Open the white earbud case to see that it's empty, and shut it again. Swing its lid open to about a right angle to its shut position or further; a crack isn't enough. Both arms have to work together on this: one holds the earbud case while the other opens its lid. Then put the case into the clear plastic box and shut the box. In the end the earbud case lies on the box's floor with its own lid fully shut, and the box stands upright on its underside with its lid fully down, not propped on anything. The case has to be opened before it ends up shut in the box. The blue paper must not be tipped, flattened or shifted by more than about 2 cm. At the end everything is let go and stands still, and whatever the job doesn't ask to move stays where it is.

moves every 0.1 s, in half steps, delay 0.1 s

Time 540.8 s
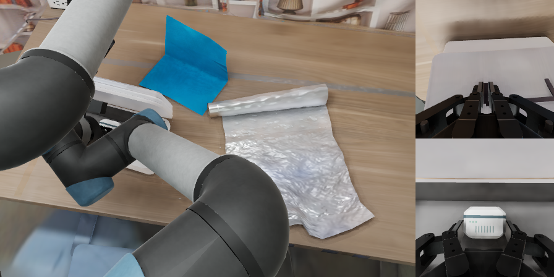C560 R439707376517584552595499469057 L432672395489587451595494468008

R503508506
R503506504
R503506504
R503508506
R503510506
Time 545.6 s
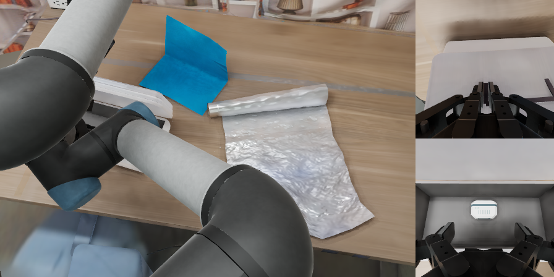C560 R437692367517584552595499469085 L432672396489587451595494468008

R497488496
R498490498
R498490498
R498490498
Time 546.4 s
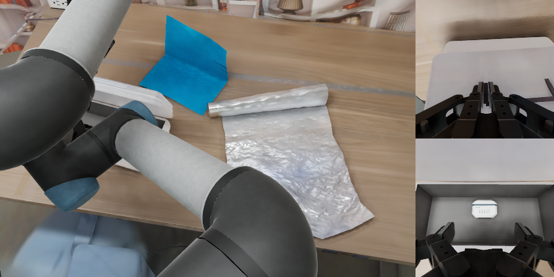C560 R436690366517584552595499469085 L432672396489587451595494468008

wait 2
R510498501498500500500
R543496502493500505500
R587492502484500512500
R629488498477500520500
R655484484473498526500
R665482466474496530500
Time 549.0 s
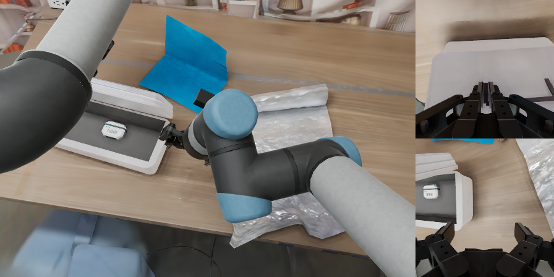C560 R492683346473593527589534471085 L432673395491588454594493468008

L490496473529500490493
L490496471531500489493
L493496477525500492493
L491498477525498492493
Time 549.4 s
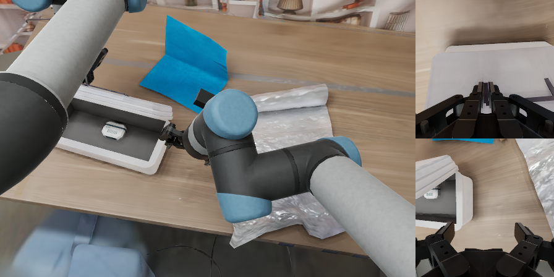C560 R492683346473593527589534471085 L431673390496595470594494467008

L491500477527498492493
L490502473529500492493
L490502473529500492493
L490504473529500490493
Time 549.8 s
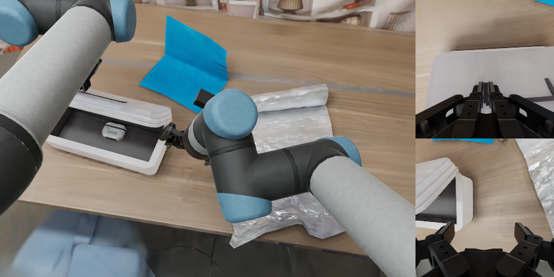C560 R492683346473593527589534471085 L429674386500599486594495466008

L490504473529500490493
L490506475529500490493
L490510475529500492493
L491510477529500492493
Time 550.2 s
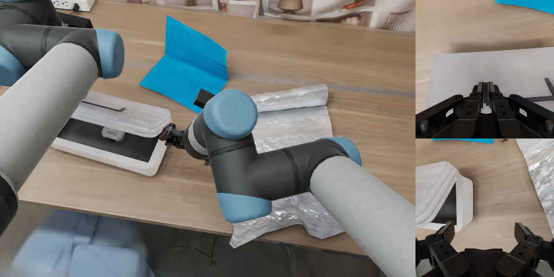C560 R492683346473593527589534471085 L428676382506600503594495465008

L493512477529500492493
L491514477529500490493
L491514479527500490493
L491514481527500492493
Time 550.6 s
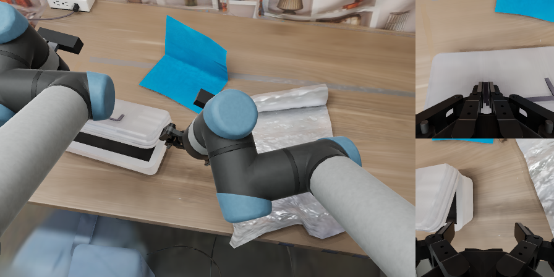C560 R492683346473593527589534471085 L427678378512597521593496464008

L493512483525500492493
L493514483525500492493
L494510487519500493493
L496510488518498495493
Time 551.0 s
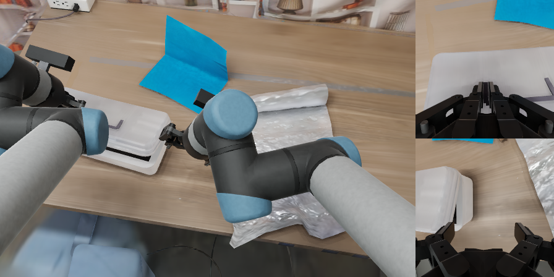C560 R492683346473593527589534471085 L426681375517592535593497464008

L496508488518498495493
L496508488518500495493
L495508491517500493493
L495508491514500496493
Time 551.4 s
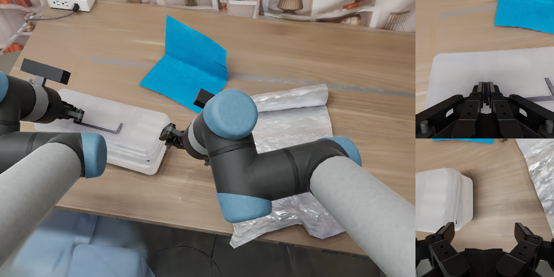C560 R492683346473593527589534471085 L425683373519587545593498464008

L497506494510500497493
L497506494508500497493
L497506494510500497493
L495508493514500496493
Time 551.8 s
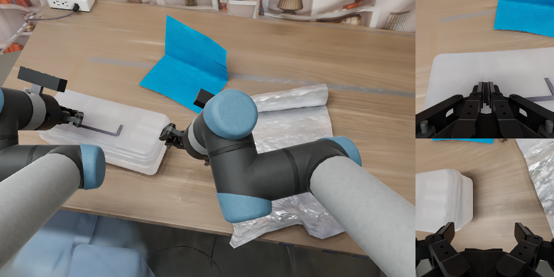C560 R492683346473593527589534471085 L425684372521584550593498464008

L497506494514500496493
L497506494512500496493
L497506494510500497493
L497506496508500497493
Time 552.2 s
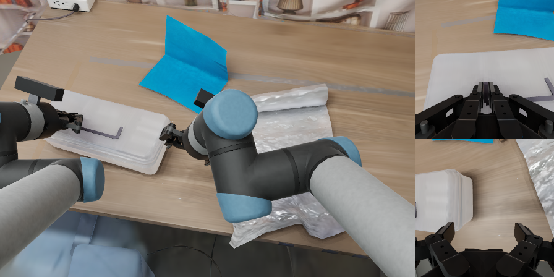C560 R492683346473593527589534471085 L425685371523579557593499463008

L498504498
L498502498506498499493
L497502496506498499493
L497504496508500497493
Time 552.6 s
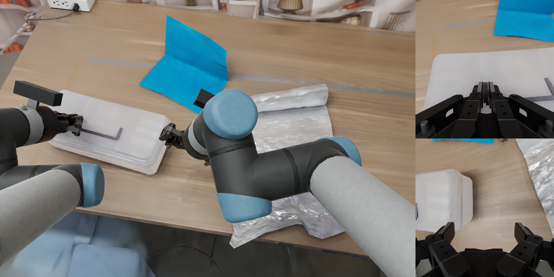C560 R492683346473593527589534471085 L425686371524577559593499464008

L499504496508500497493
L497504496508500497493
L497504496508500499493
L498502498508500499493
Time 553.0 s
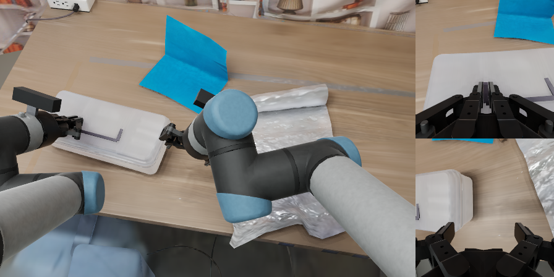C560 R492683346473593527589534471085 L424687371525574563593500464008

L500502498
L499502496506500497493
L497504496506500497493
L497504496506500497493
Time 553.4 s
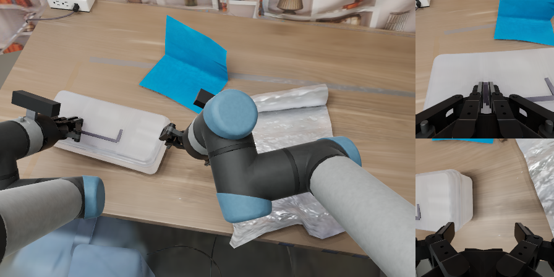C560 R492683346473593527589534471085 L424688370526571566593500463008

L498502498502500500516
L498502498500500500516
L498502498500500500516
L500502498500498500506
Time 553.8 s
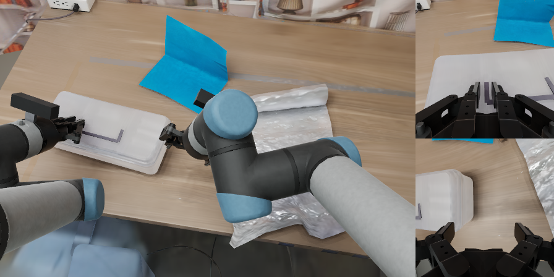C560 R492683346473593527589534471085 L424688370526570567593500463021

hold
hold
hold
hold
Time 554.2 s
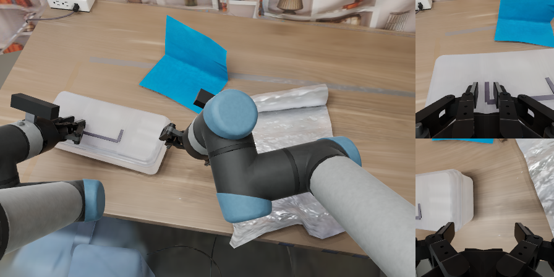C560 R492683346473593527589534471085 L424688370526570567593500464024

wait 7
L500490498
L500480498
L497472490500500500540
L494470487502500500540
L491470481502500500540
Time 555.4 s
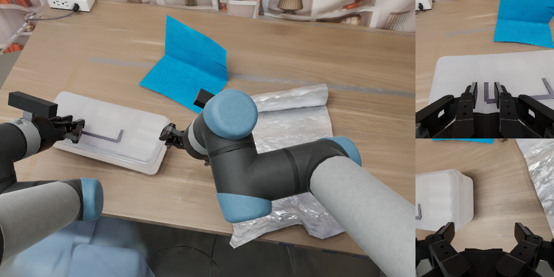C560 R492683346473593527589534471085 L424685369526570566593500464032

L491470481502502500540
L492478487500502500535
L492478487502500500523
L492476485502500500511
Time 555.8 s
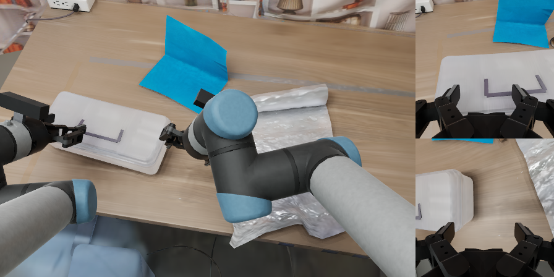C560 R492683346473593527589534471085 L423681366526570566593500463079

L491470479
L491470479
L491476483
L495484491
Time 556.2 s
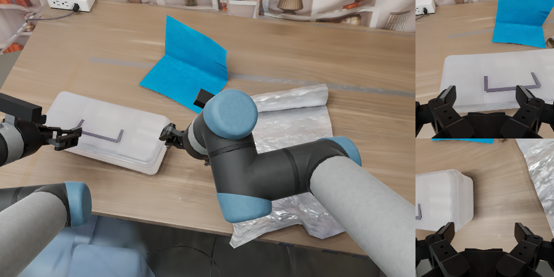C560 R492683346473593527589534471085 L421677362527570567593500463085

L498492498
L500494500
L500494500
L500494502
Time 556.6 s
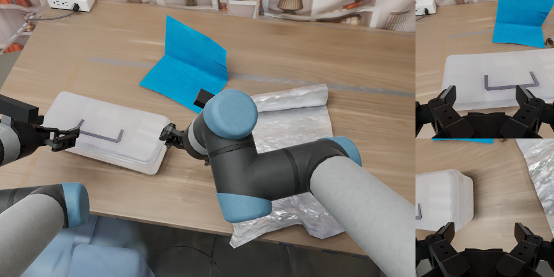C560 R492683346473593527589534471085 L421676361527570567593500463085

L498496502
L498496502
hold
hold
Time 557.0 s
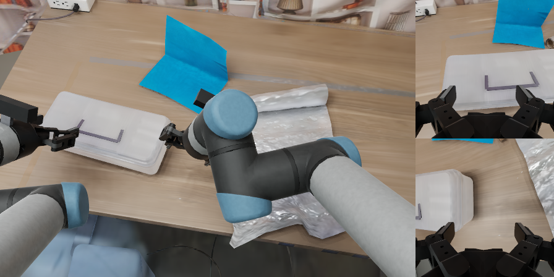C560 R492683346473593527589534471085 L421676361527570567593500463085

hold
hold
hold
hold
